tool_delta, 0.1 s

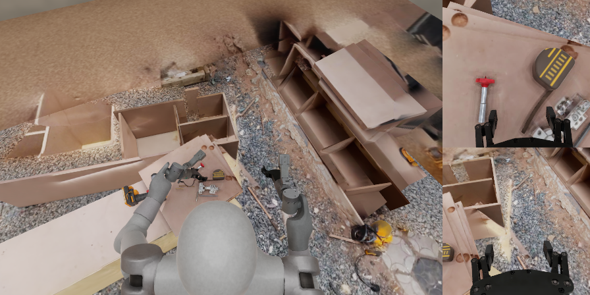R 262 1001 464, -6 56 83, 100 -2 8, 70. L -102 1216 518, 44 83 33, 72 -11 -68, 70. Camera 1272, 1 87 50, 100 -1 0

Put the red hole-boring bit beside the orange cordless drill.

L502485512508488511500
